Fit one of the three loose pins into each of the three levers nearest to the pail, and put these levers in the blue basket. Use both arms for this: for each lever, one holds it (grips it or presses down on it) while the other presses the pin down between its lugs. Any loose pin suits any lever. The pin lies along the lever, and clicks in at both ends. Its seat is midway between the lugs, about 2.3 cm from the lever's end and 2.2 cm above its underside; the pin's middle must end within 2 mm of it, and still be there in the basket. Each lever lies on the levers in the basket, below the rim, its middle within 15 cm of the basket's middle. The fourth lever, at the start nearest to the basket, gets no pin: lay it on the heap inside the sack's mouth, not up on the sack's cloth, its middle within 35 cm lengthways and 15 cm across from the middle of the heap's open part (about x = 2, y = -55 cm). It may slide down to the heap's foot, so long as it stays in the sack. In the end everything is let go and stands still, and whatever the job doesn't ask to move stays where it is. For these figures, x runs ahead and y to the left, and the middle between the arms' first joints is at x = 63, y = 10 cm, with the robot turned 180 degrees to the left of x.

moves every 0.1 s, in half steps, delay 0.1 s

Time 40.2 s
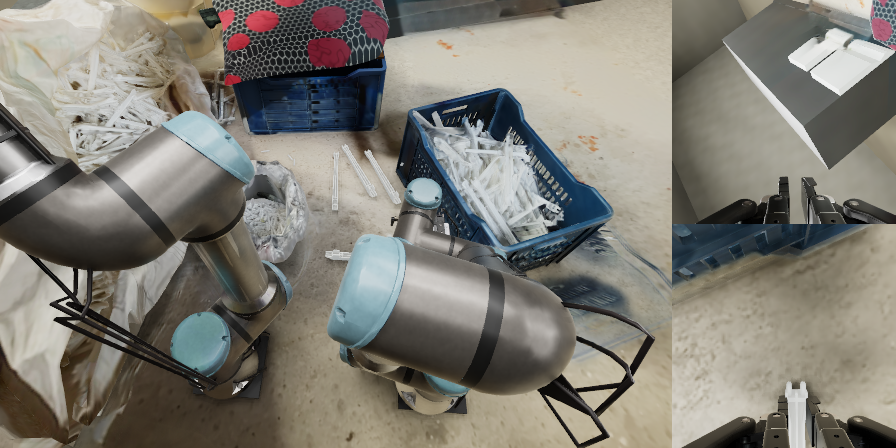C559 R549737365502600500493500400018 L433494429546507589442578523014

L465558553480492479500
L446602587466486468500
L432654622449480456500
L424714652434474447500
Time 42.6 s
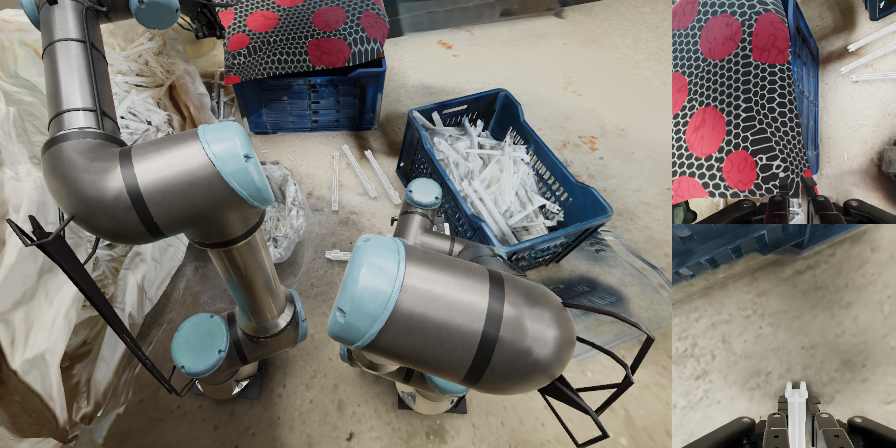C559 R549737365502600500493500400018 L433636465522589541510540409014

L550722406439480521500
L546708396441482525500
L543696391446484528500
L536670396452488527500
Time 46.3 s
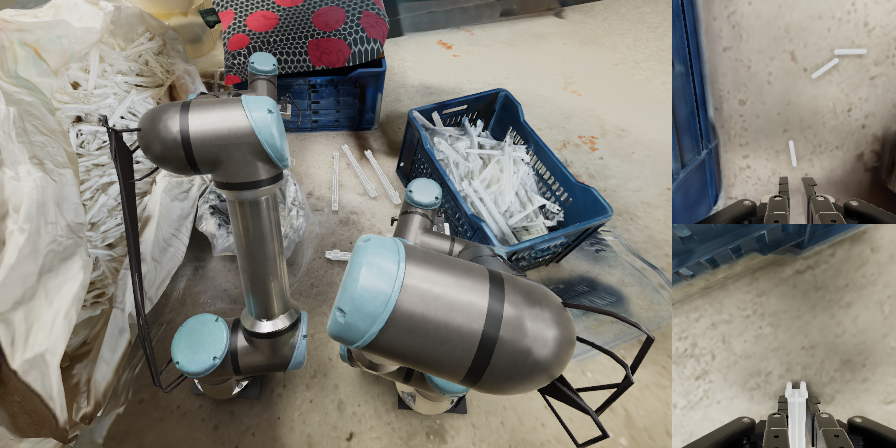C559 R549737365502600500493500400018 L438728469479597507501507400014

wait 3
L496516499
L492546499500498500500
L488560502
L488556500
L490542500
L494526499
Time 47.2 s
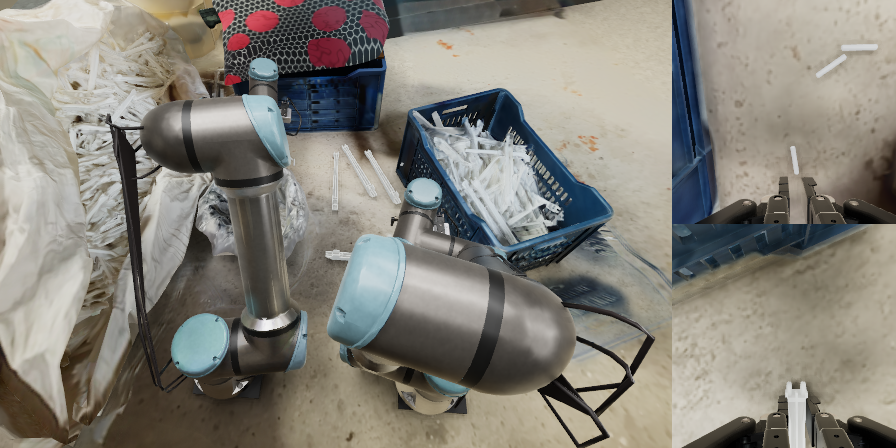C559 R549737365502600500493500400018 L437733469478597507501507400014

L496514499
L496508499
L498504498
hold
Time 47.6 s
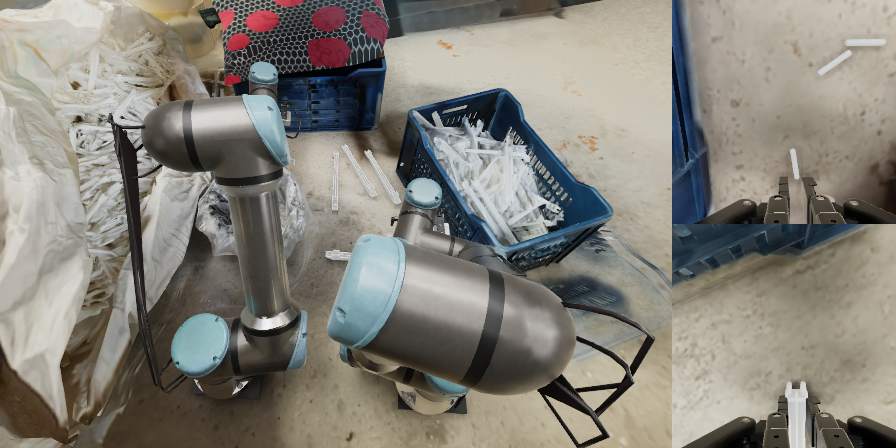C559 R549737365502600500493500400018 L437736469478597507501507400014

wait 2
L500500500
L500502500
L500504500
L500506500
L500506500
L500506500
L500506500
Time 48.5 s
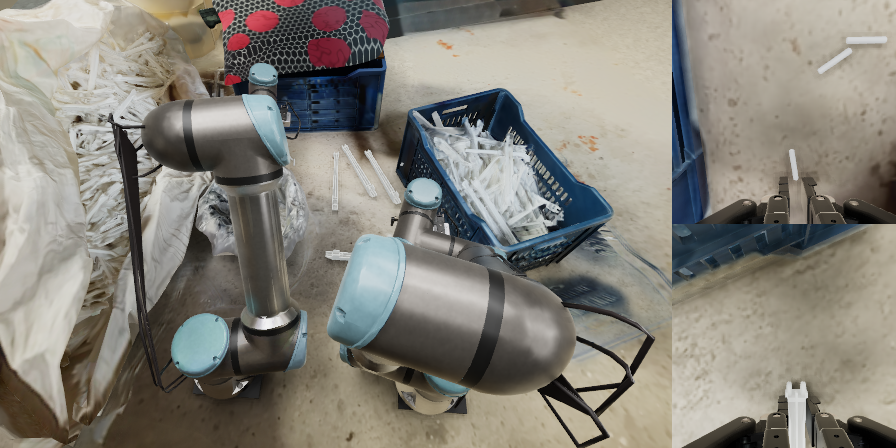C559 R549737365502600500493500400018 L437737469478597506501507400014

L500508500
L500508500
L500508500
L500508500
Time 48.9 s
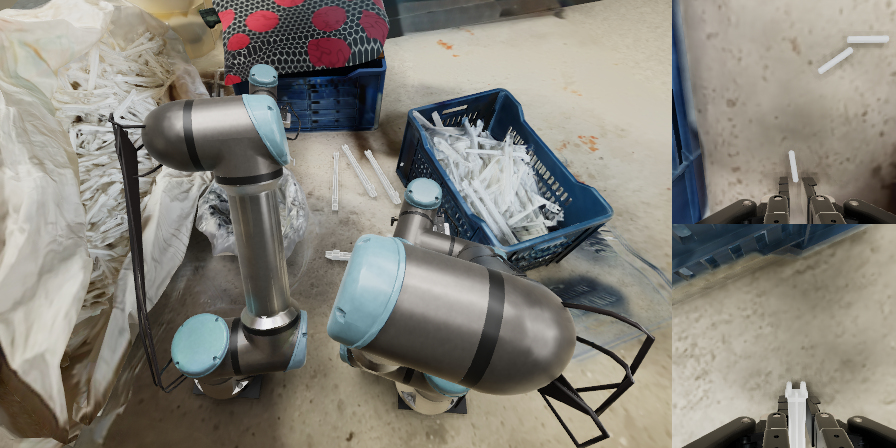C559 R549737365502600500493500400018 L437737469478597506501507400014

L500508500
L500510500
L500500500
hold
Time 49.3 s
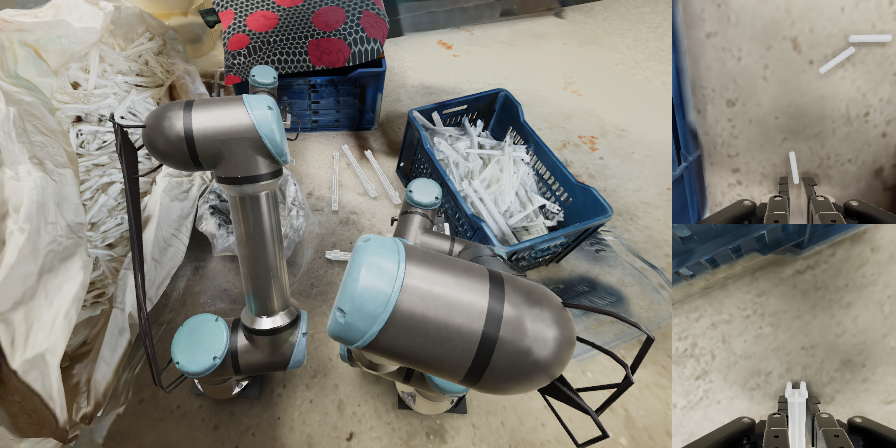C559 R549737365502600500493500400018 L436738469478597507501507400014

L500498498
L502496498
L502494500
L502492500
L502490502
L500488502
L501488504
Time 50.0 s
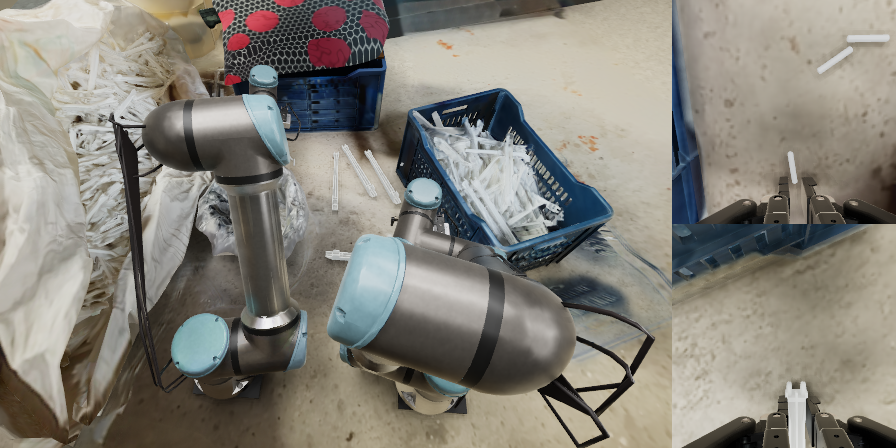C559 R549737365502600500493500400018 L436738469478597506501506400014

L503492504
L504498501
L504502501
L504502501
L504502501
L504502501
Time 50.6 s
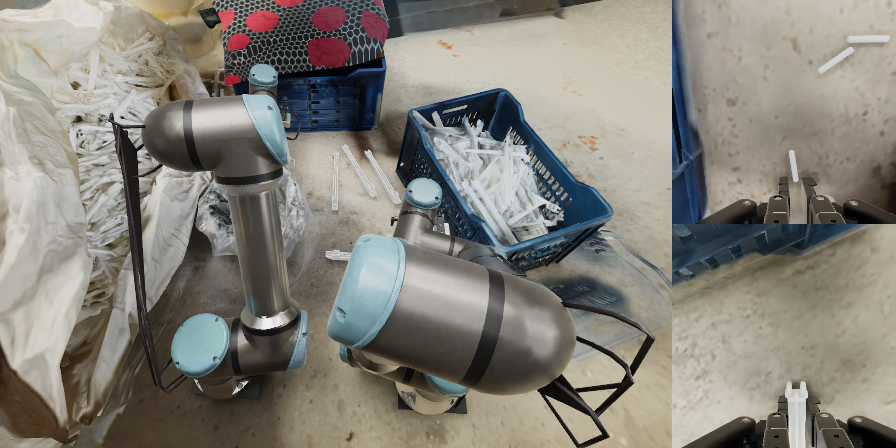C559 R549737365502600500493500400018 L436737469478597506501507400014

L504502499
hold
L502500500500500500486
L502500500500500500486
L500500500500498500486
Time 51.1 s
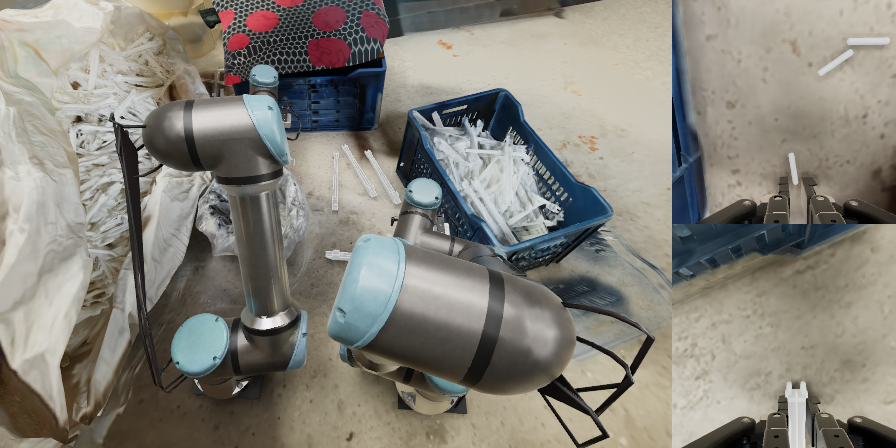C559 R549737365502600500493500400018 L437738469478597506501507400014

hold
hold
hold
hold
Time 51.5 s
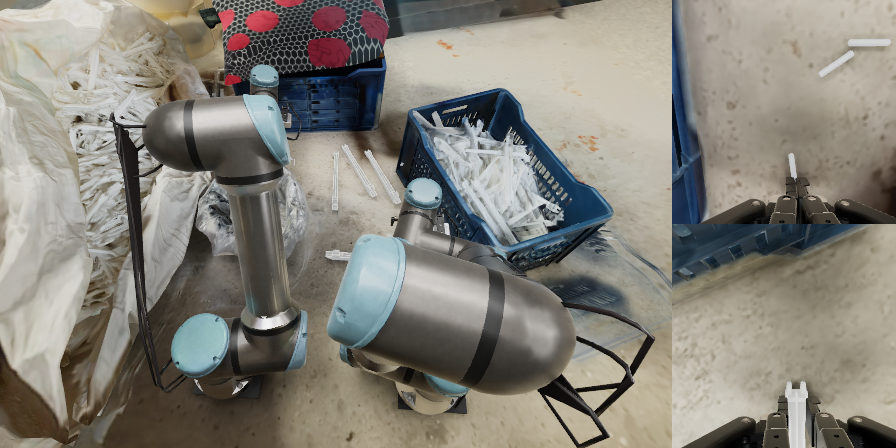C559 R549737365502600500493500400018 L437738469478597506502507400003

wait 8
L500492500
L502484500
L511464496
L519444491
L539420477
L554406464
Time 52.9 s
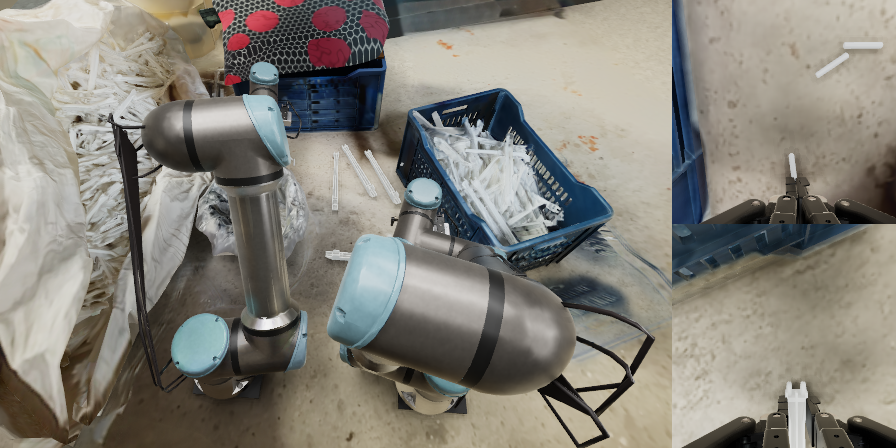C559 R549737365502600500493500400018 L438735468478597506502506400003

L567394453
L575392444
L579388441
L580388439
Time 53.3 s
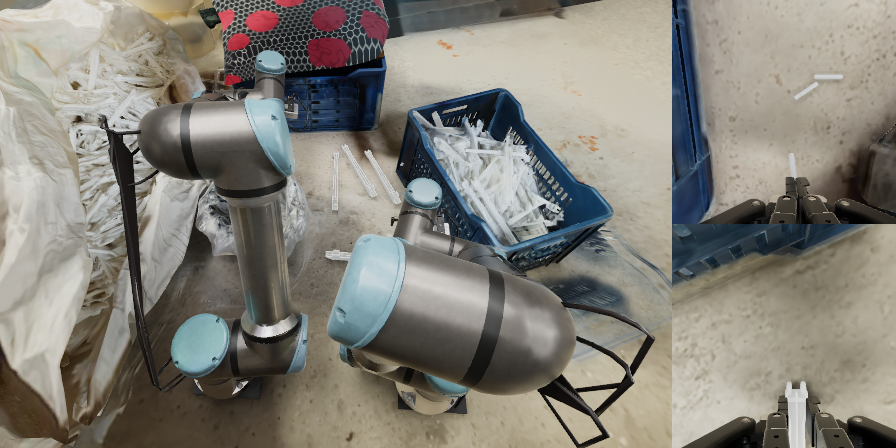C559 R549737365502600500493500400018 L445723464478597506502507400003

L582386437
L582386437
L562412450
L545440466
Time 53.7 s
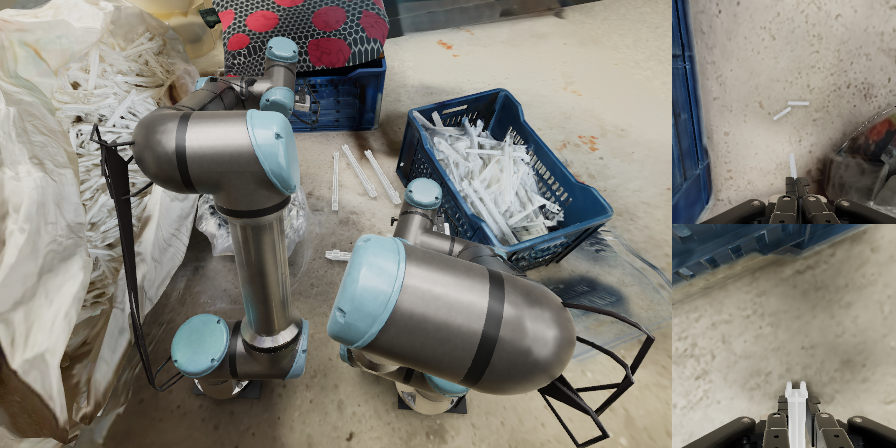C559 R549737365502600500493500400018 L454710457478597506502507400003

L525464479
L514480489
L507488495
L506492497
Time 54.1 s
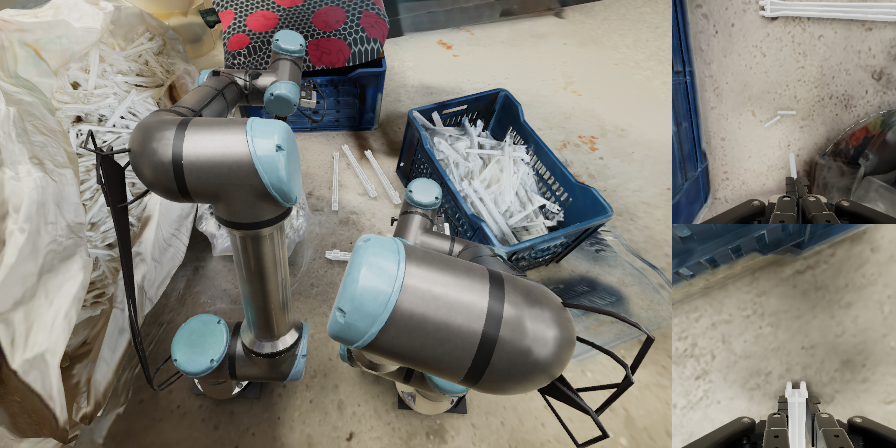C559 R549737365502600500493500400018 L458705454478597506502507400003

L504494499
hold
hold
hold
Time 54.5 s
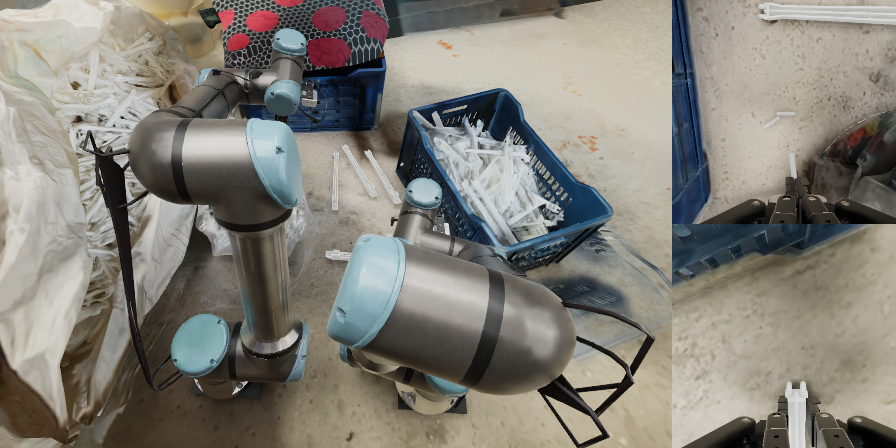C559 R549737365502600500493500400018 L459704453478597506502507400003

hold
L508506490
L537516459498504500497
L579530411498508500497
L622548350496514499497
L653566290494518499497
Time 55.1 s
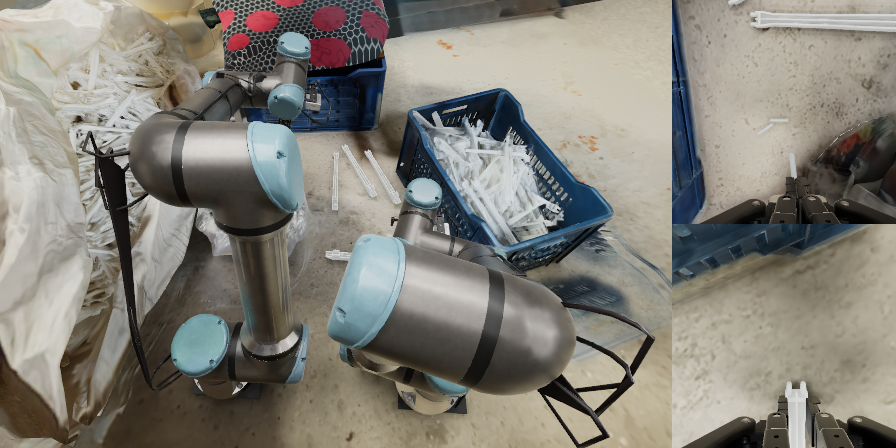C559 R549737365502600500493500400018 L463705449478597506501506400003

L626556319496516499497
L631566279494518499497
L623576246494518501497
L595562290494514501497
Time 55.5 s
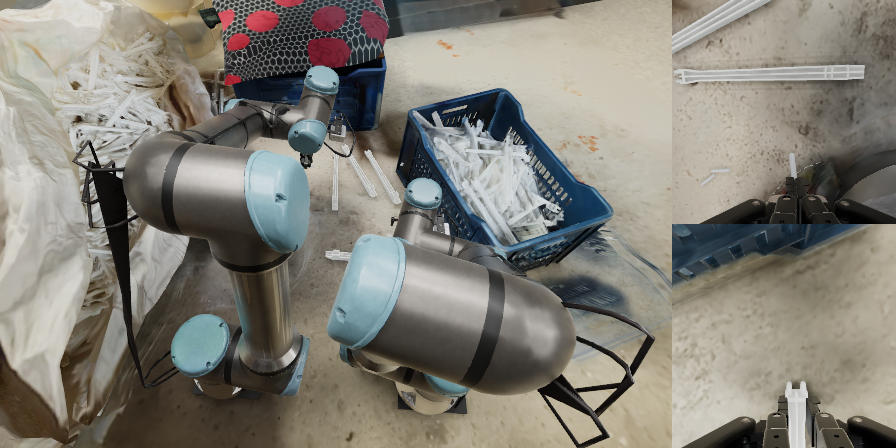C559 R549737365502600500493500400018 L480712426479598506494504400003

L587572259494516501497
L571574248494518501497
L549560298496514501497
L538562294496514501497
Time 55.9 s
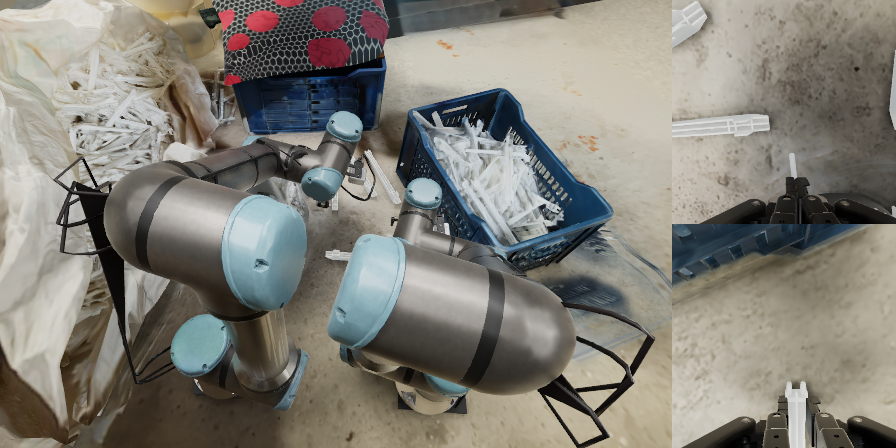C559 R549737365502600500493500400018 L491720398479598505487502401003

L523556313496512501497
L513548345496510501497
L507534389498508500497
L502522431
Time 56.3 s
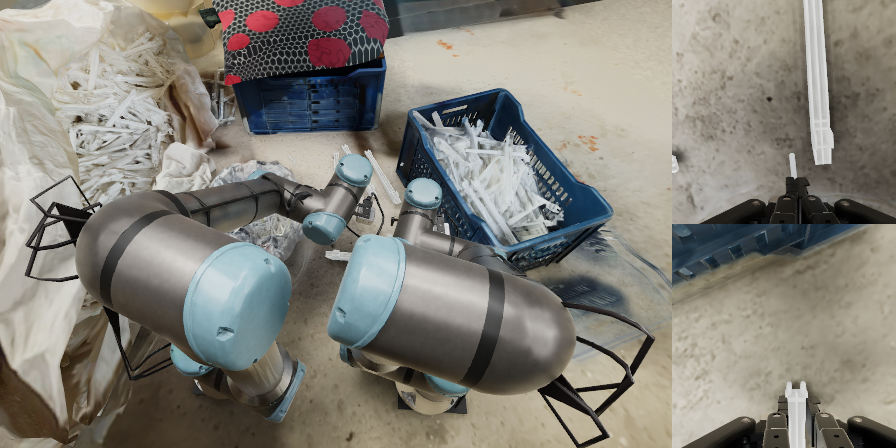C559 R549737365502600500493500400018 L495726375479598505482501402003

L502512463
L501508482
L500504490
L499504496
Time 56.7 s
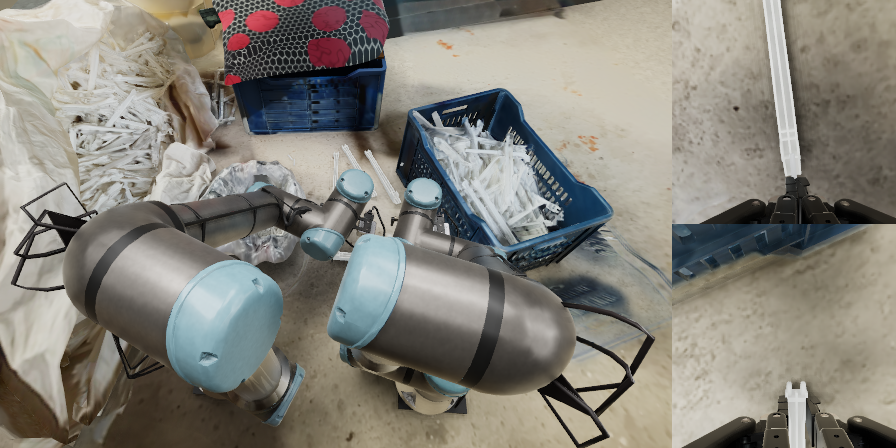C559 R549737365502600500493500400018 L495728369479598505480500402003

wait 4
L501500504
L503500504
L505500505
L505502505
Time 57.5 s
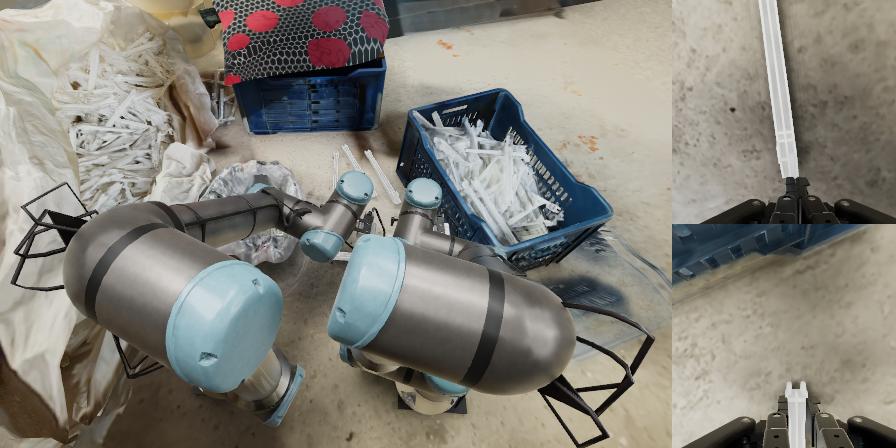C559 R549737365502600500493500400018 L495729369479598505480500402003

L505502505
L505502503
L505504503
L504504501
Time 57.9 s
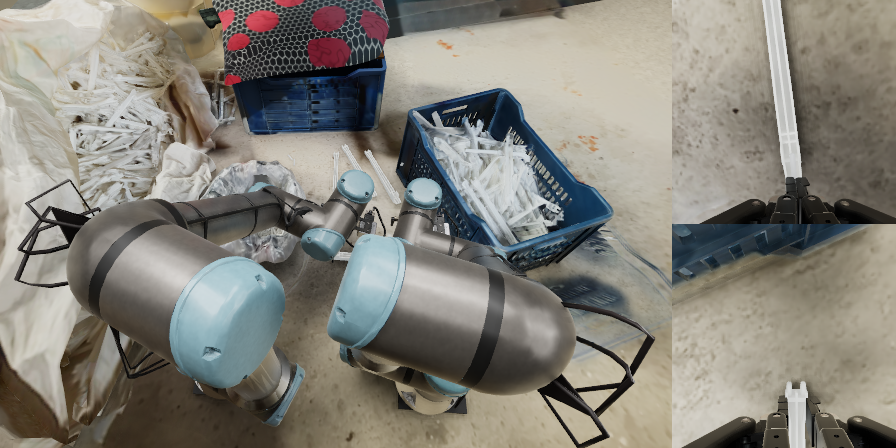C559 R549737365502600500493500400018 L495729369479598504480500402003

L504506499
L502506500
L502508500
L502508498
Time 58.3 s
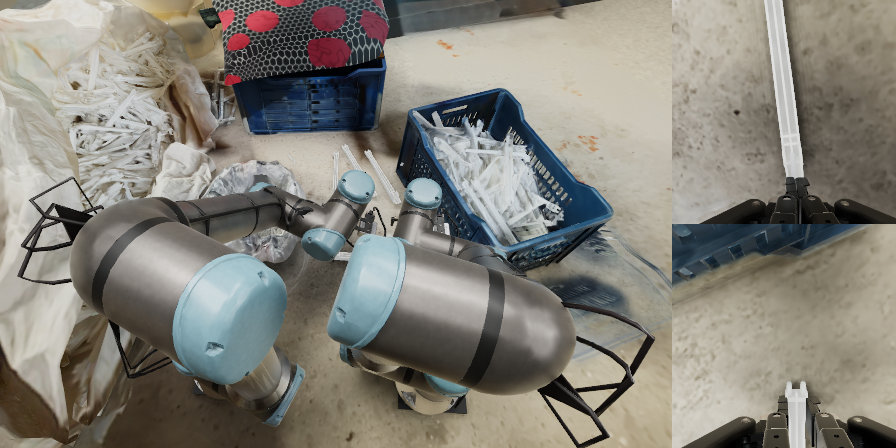C559 R549737365502600500493500400018 L496730370479598505480500402003

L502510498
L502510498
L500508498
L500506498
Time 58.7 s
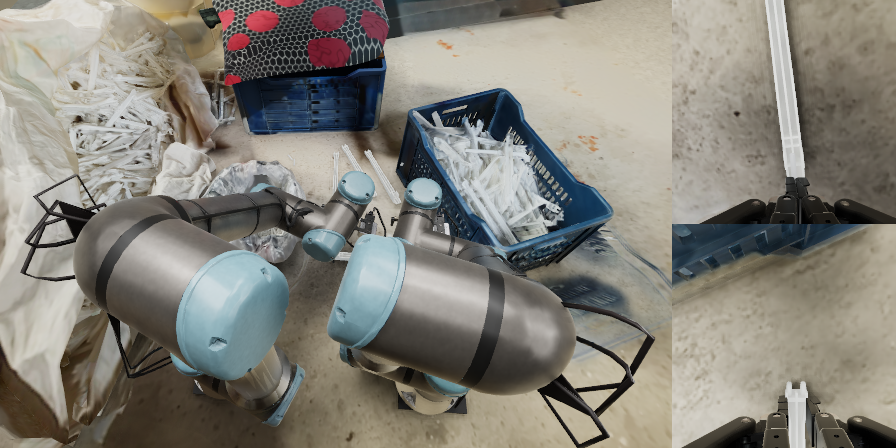C559 R549737365502600500493500400018 L496731370479598505480500402003

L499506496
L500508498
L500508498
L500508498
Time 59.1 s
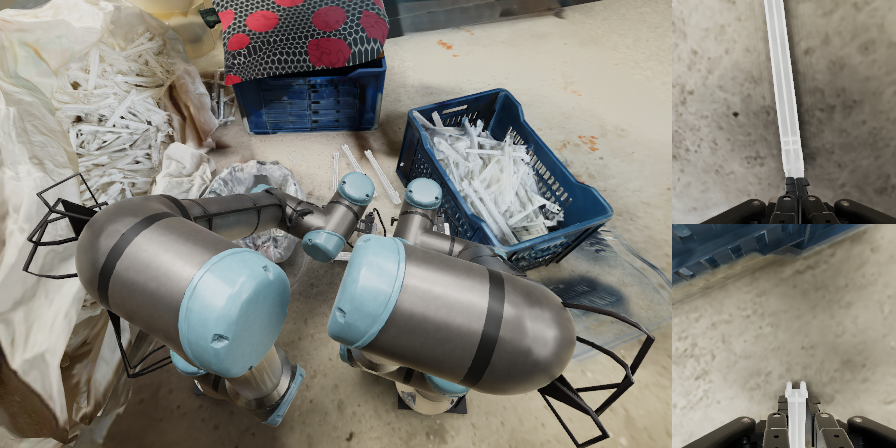C559 R549737365502600500493500400018 L496731370479598505480500402003

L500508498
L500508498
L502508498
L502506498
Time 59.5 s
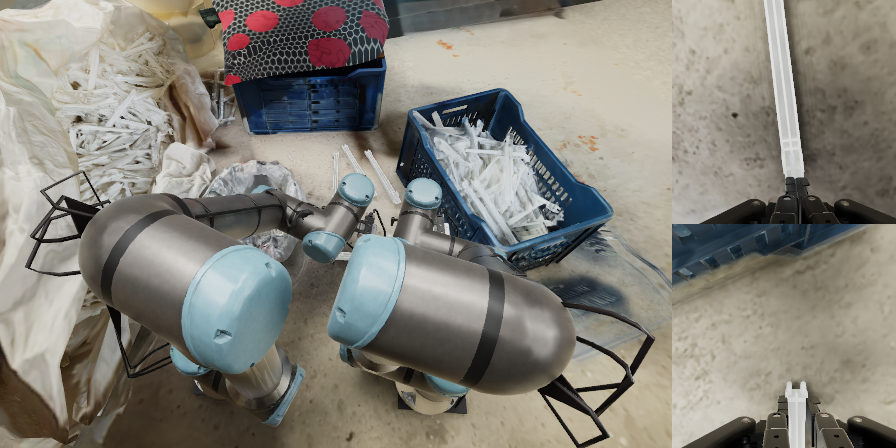C559 R549737365502600500493500400018 L496732370479598505480500402003

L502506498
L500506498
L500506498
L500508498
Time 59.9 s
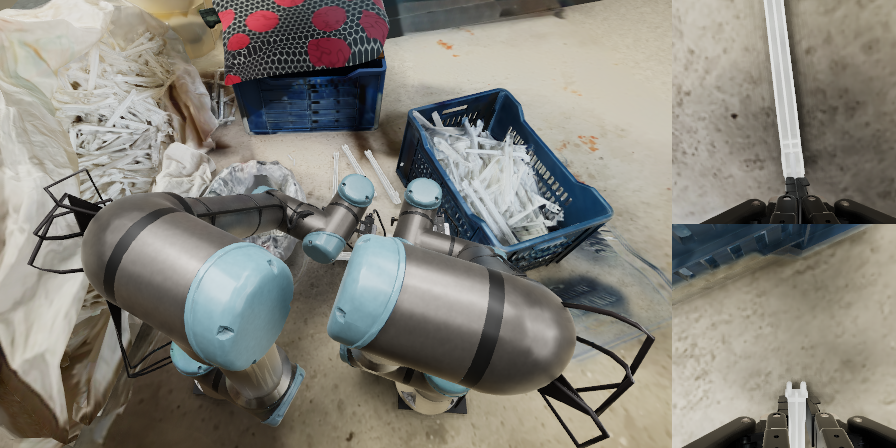C559 R549737365502600500493500400018 L496733370479598505480500402003

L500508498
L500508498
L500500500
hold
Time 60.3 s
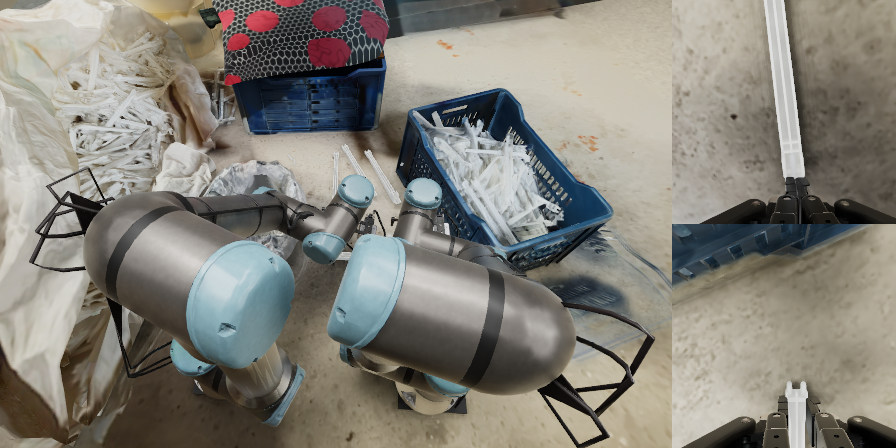C559 R549737365502600500493500400018 L496733370479598505480500402003

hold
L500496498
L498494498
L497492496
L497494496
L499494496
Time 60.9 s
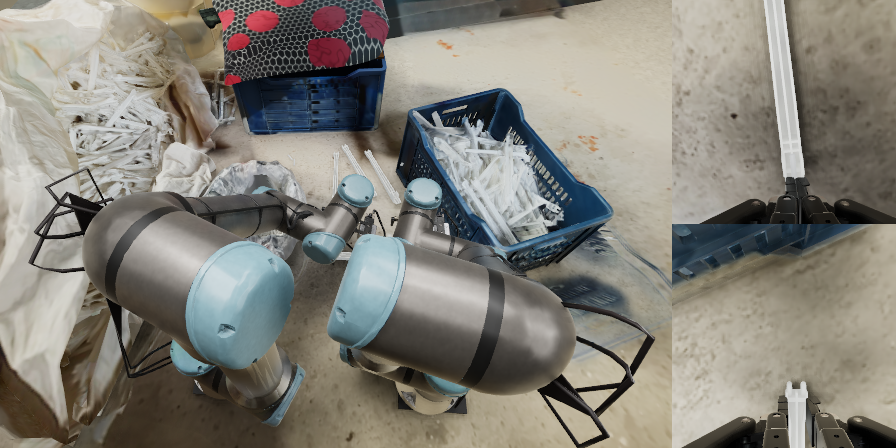C559 R549737365502600500493500400018 L496733370479598505480500402003

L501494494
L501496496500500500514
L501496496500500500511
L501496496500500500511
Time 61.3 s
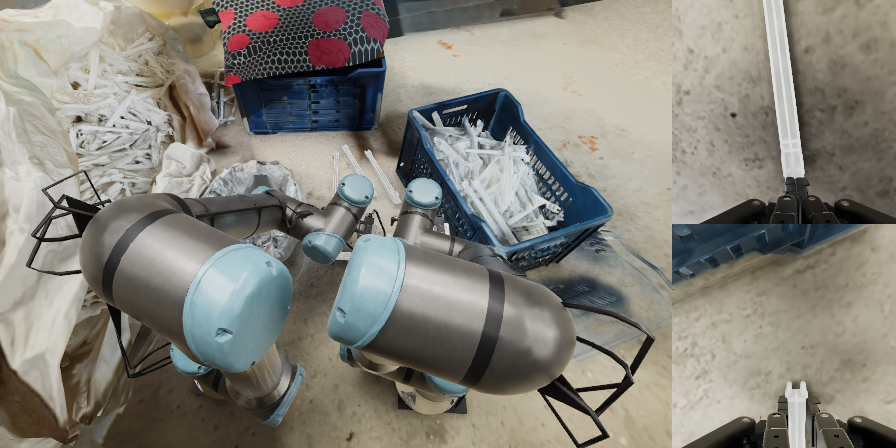C559 R549737365502600500493500400018 L496733370479598505480500402003

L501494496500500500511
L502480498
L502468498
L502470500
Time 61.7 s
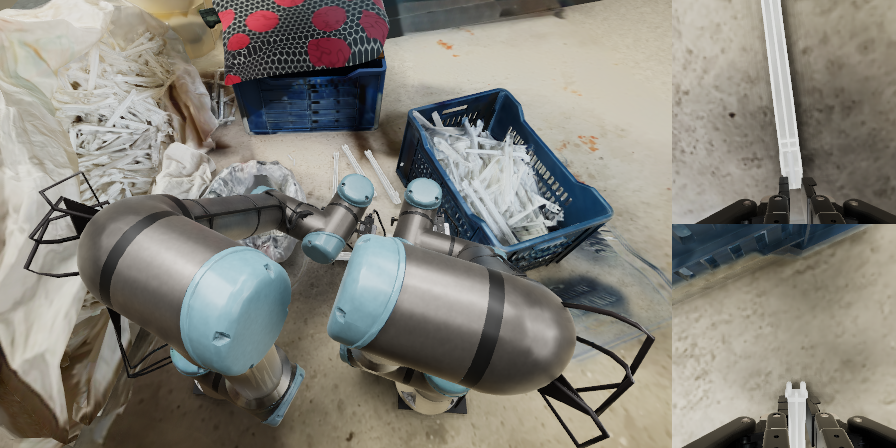C559 R549737365502600500493500400018 L496732369479598504480500402014

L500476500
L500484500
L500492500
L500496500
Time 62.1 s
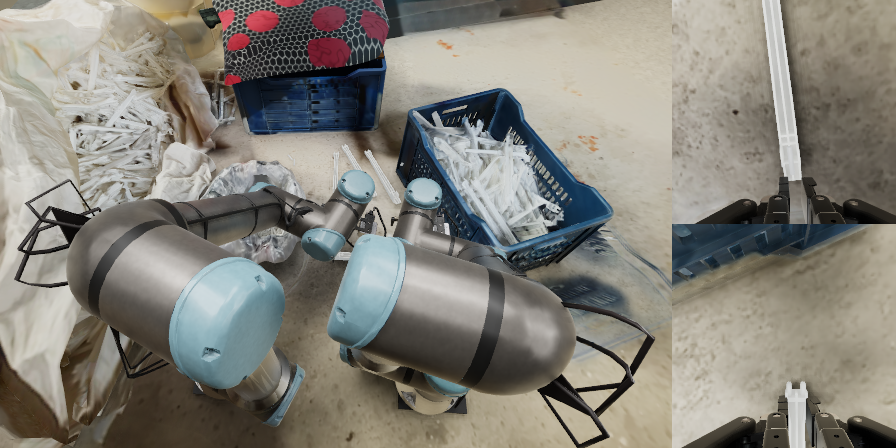C559 R549737365502600500493500400018 L496729369479598504480500402014

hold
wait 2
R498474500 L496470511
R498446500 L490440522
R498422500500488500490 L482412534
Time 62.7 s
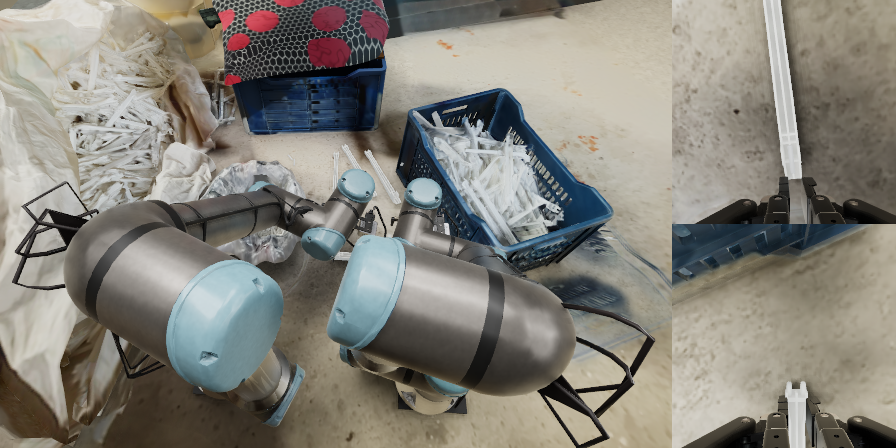C559 R549736365502600500493500400018 L496727369479598505480500402014

R498404500500480500490 L477392543
R498394500500468500490 L474382547
R496388501500462500490 L472378550
R496386501500458500490 L468376550
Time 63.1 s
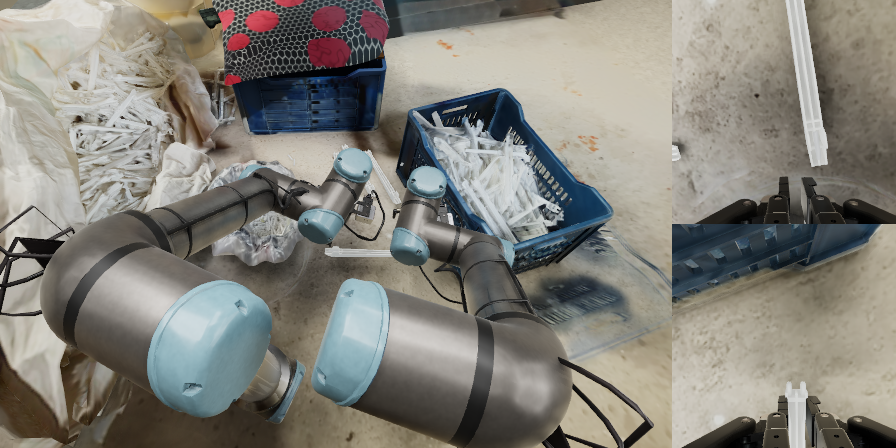C559 R549726365502600500500500400018 L494716374479598505480500402014

R496384499500456500490 L465374553
R496386499500456500490 L445374557500482500500
R496388499502456500490 L425374560502466498500
R496388499502456500490 L408376563503452495500
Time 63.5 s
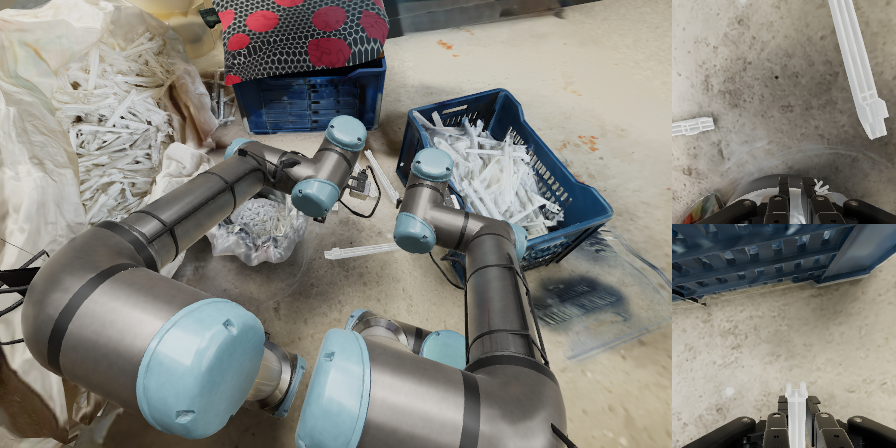C559 R548712365502600500517500401018 L489701381479598504482500402014

R496386501502454500490 L396378565503444495500
R496384501500454500490 L388378567505440495500
R496384501500454500490 L384378567505436495500
R496384501500454500490 L382376568505434495500
